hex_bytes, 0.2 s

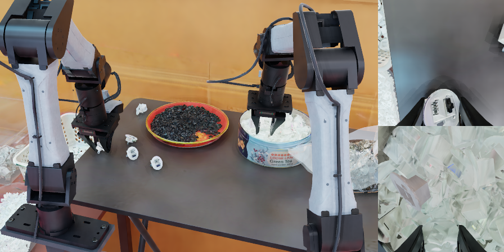R 184 571 945, -4 99 16, 99 6 -12, 32. L -222 631 959, 5 99 15, 96 0 -29, 31. Camera 648, 0 51 86, 100 0 0

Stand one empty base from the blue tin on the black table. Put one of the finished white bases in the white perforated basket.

800800800800800800C3E81A7F07D080780C7FCF73
